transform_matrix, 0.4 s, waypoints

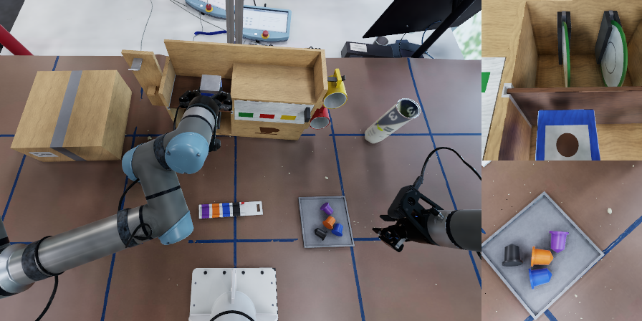R 237 -422 153, 11 13 -98, 75 -66 0, 43. L 619 60 255, 86 -7 -50, 9 100 0, 57. Camera 196 -10 811, 34 -2 -94, -2 -100 2
right matrix: 0.648 0.753 0.114 0.237 0.741 -0.658 0.134 -0.422 0.176 -0.002 -0.984 0.153; gripper: 0.043
left matrix: -0.498 0.085 0.863 0.619 0.043 0.996 -0.073 0.060 -0.866 0.001 -0.500 0.255; gripper: 0.057

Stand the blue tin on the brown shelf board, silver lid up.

right matrix: 0.648 0.753 0.114 0.237 0.741 -0.658 0.132 -0.423 0.175 -0.001 -0.985 0.153
left matrix: -0.506 0.085 0.858 0.626 0.052 0.996 -0.068 0.060 -0.861 0.010 -0.509 0.236; gripper: 0.022
